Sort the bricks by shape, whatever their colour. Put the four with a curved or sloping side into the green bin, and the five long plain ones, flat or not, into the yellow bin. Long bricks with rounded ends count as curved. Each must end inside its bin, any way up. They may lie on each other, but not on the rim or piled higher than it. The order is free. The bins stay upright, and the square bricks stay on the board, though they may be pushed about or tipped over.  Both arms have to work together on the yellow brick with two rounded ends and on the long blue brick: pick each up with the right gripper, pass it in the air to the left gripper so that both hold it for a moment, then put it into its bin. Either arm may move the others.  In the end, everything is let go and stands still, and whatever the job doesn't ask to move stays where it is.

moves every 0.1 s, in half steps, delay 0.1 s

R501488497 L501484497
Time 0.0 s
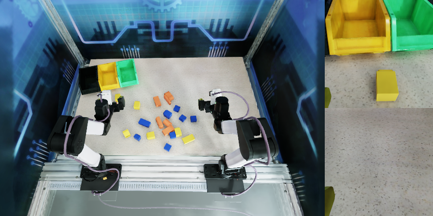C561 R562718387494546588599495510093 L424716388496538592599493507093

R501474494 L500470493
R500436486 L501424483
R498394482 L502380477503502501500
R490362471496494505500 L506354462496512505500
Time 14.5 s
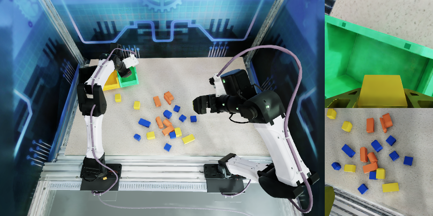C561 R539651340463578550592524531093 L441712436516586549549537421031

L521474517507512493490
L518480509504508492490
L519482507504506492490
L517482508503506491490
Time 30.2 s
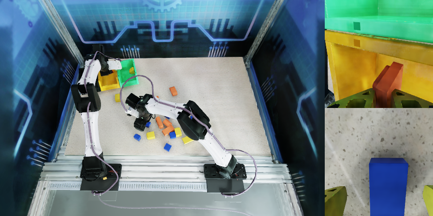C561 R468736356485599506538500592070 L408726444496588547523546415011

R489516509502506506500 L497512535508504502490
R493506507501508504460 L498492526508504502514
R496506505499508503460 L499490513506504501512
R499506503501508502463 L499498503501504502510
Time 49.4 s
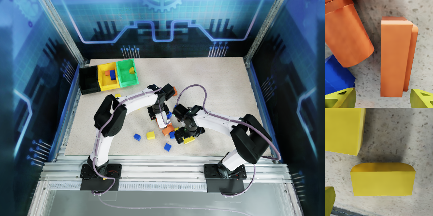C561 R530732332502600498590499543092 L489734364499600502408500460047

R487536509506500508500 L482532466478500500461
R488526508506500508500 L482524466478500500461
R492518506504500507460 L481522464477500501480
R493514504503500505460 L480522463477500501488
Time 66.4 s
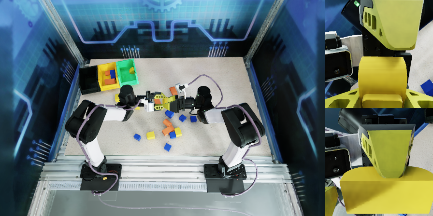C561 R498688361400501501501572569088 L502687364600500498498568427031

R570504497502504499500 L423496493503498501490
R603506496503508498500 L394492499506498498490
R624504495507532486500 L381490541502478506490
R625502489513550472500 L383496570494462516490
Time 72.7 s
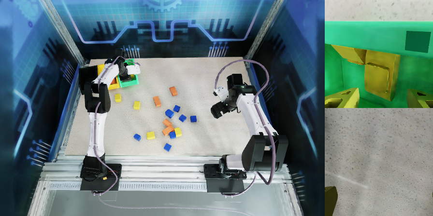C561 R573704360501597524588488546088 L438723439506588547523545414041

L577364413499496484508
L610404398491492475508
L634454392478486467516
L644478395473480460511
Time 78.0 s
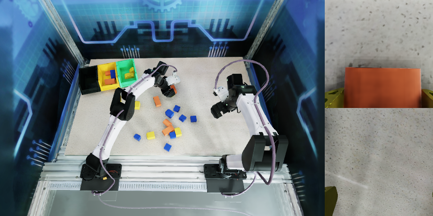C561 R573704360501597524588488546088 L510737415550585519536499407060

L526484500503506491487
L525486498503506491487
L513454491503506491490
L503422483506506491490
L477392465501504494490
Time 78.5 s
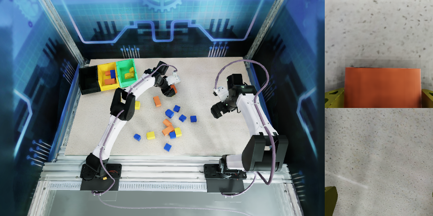C561 R573704360501597524588488546088 L510737415550585519536499407060

L451362451498504497490
L426326460509500499490
L402310479521496503490
L372336513529492507490
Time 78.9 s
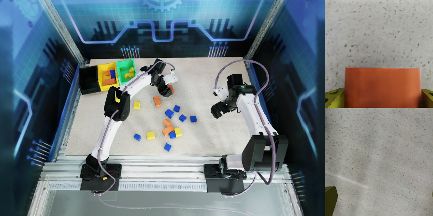C561 R573704360501597524588488546088 L501721408548586518536499407060

L353370540535488513490
L342418566538486518490
L340450580539484522490
L344470591540486524490
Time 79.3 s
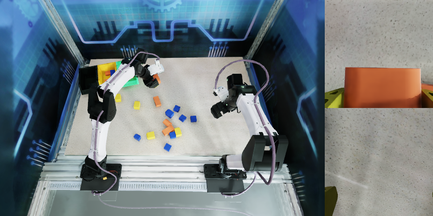C561 R573704360501597524588488546088 L478710416540586533543514411060

L349476598540488524490
L356476601540488524490
L357484602539488522490
L379490590532492519490
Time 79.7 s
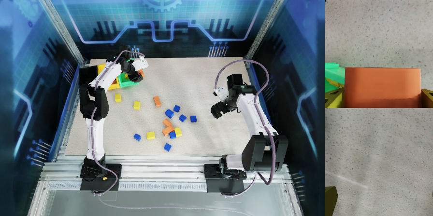C561 R573704360501597524588488546088 L454710429528584547548531418060

L402494580524496515490
L437484561519500511490
L464472548519502507490
L484468530515502504490
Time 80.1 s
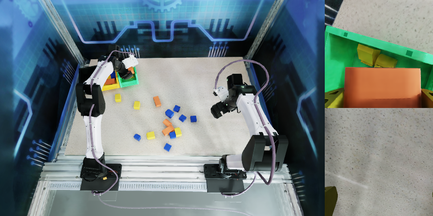C561 R573704360501597524588488546088 L441713437522583552548537421060

L491470523514502503490
L493474522511500502490
L493478519510500501490
L493478519510500501490
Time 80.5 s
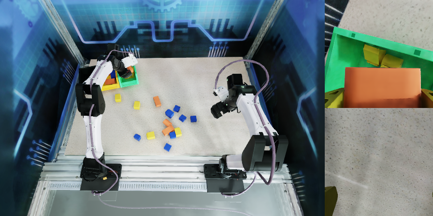C561 R573704360501597524588488546088 L441712438522582553547539421060

L492480517510500501490
L492478517510500501490
L492478517510500501490
L491480516510500501490
L492478517510500501490
L492478517510498501490
L492478517510498501490
L492478517510498501490
L494478516510500501490
L494480516510500501490
L492480517510498501490
L491480516510498501490
L492478517510498501490
L494478516510498501490
L492478517510498501490
L492480517510500501490
L492478517510500501490
L492480517510498501490
L492478517510498501490
L492478517510498501490
L487488528512498499490
L480496539514500500490
L472522559516498502490
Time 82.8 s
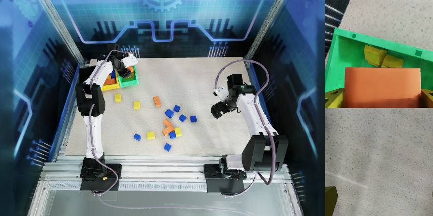C561 R573704360501597524588488546088 L441713439522582553546539421060

L468542574517498501490
L471544572514498500490
L479538562514500500490
L487510549514502500490
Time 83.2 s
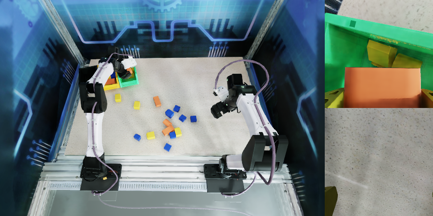C561 R573704360501597524588488546088 L437726446520582553548539421060

L493488540516502499490
L496472534516502499514
L495468529515500497514
L495470525513500498511
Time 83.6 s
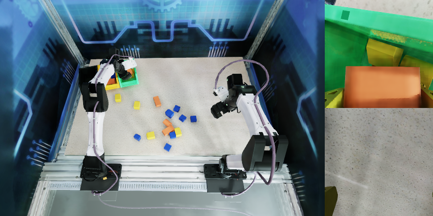C561 R573704360501597524588488546088 L436727448520581554547541422072

L496474522513500498500
L500446507513500498500
L503418493512500497500
L508390466506500498500
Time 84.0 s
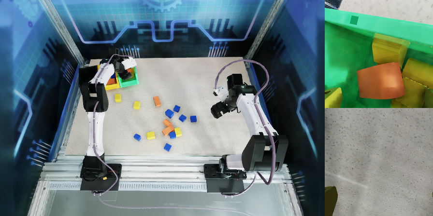C561 R573704360501597524588488546088 L436728448520581554547541422072

L515356442504498499500
L530328425511498498500
L538326412515498497500
L561374383502498496500
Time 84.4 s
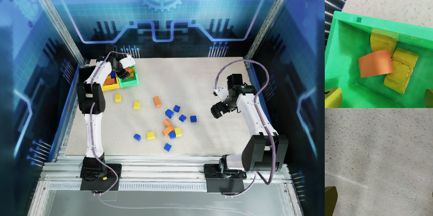C561 R573703360501597524588488546088 L437712438520581554548540422072

L579420362488498493500
L587462349473498489493
L588482343463496488493
L581488348461492492491
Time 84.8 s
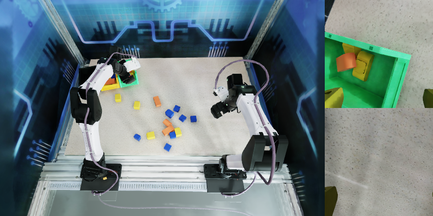C561 R573703360501597524588488546088 L451706418524586545547530417066

L579490347461490495495
L577490345461488499493
L575492345462488504500
L571494347463486510494
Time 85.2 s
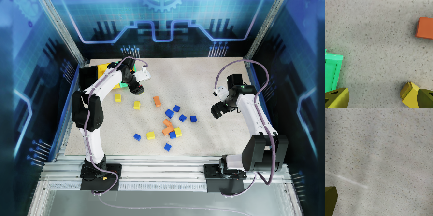C561 R573703360501597524588488546088 L466709396524594525547511413057

L569496347465486516500
L566498346468486521494
L563500345471484524495
L560506348476484528493
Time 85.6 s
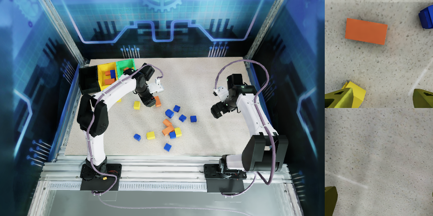C561 R573703360501597524588488546088 L482712374517598509547500412050

L557512351478482532495
L552524358484482530494
L549538364487484528500
L531550395493484522500
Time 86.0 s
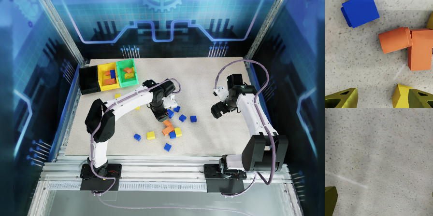C561 R573703360501597524588488546088 L497715352507600501548497413042

L513560422495484518500
L495552460499486513500
L495538489504488507500
L496520501507492503500
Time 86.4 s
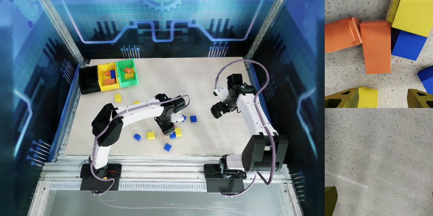C561 R573703360501597524588488546088 L499723341500600497552497415042

L495508503507494503500
L492504503504496502500
L491504501
L490504499
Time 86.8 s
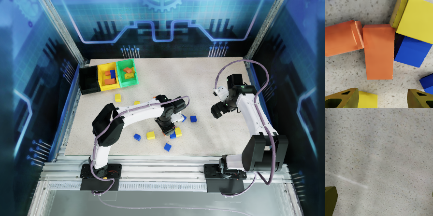C561 R573703360501597524588488546088 L500724342502600498553498415042

L489504498
L488504496502498506500
L488504496502498506500
L488504496502498506500
L486504497502498506500
L486504497502498506500
L486504497
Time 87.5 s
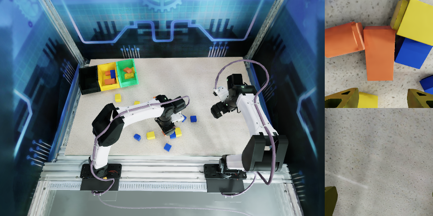C561 R573703360501597524588488546088 L500724342501600499554498416042

L488502496
L488502496
L491502497
L491500497
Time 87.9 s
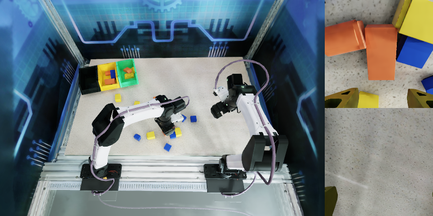C561 R573703360501597524588488546088 L499724342501600499554499416042

L492500496
L491500497
L492500496
L492500496
L492500496
L492500496
L492500496
L492500496
L493500497
L496498498
L499496498
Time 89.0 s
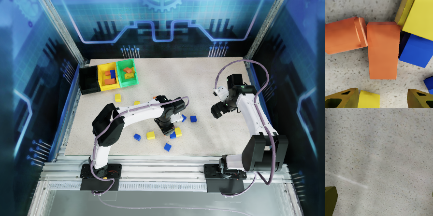C561 R573703360501597524588488546088 L498725342499600499554500416042

L498496497
L504506499501500497500
L509518503504498495500
L513534506506498491500
L518544509509498484500
L518544509509500484500
L520536508509500484500
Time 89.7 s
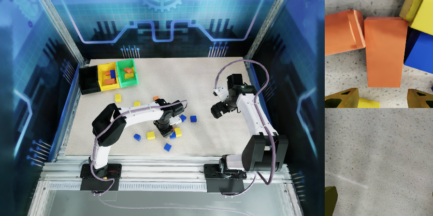C561 R573703360501597524588488546088 L496732341499600499555500417042

L522518512508502487500
L521510510507502488500
L514504507502502496500
L506504501496500505500
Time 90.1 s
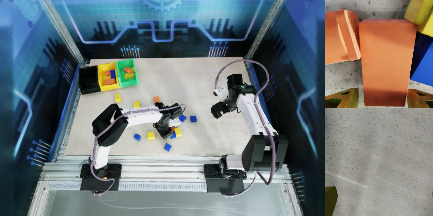C561 R573703360501597524588488546088 L497735341502600501555500417042

L506504501496500505500
L507500503
L508492504
L511488505
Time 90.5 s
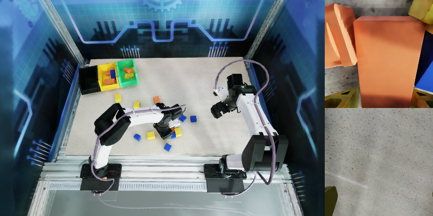C561 R573703360501597524588488546088 L496738340499600499555500417042

L511488505
L511486505
L511488505
L511488505
L511488505
L512488507
L512488507
L511488505
L507492503
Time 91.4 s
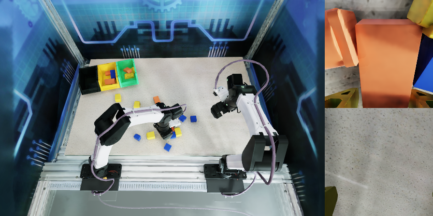C561 R573703360501597524588488546088 L497737341499600499555500417042

L507492503
L507492503
L507492503
L508492504
L507492503
L508492504
L508492504
L507492503
L508492504
L508492504
L508492504
L508492504
L512490507
L514488507502502496500
L513490506501504497472
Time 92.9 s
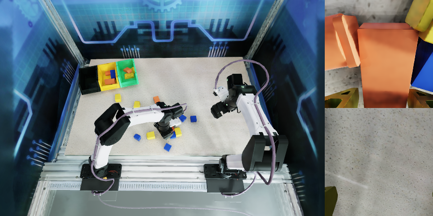C561 R573703360501597524588488546088 L498735342500600500555500417042

L511492502501504497472
L510494501501504497484
L506496498499504498485
L498470494498504501485
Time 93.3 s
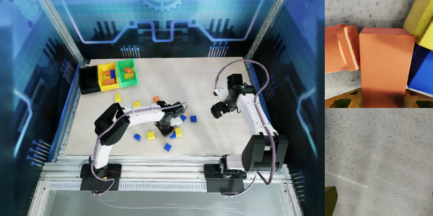C561 R573703360501597524588488546088 L499735342501600500555500417029

L491442489498504501485
L485402496
L481368501
L459344525503506491490
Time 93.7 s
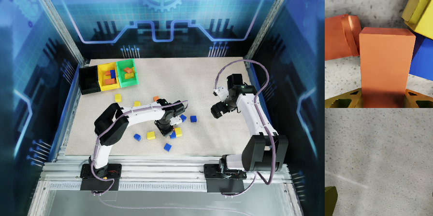C561 R573703360501597524588488546088 L498727342498600498555500417029

L435342543506508487490
L394384568507512488490
L373424584508516490490
L373456598514522488490
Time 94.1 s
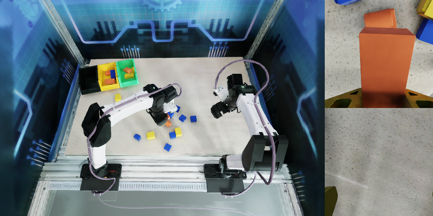C561 R573703360501597524588488546088 L486708353504600504555501416029

L380472606520528487490
L387486611524530489490
L395490617527532490490
L398494625529532490490
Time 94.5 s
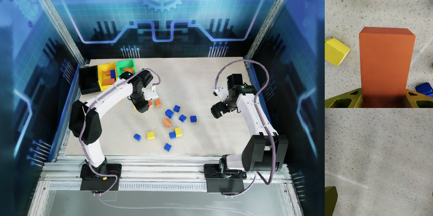C561 R573703360501597524588488546088 L464707370505599509550505414029

L398498632530532495490
L398500635529532497490
L399502637531532499490
L397498638533532502490
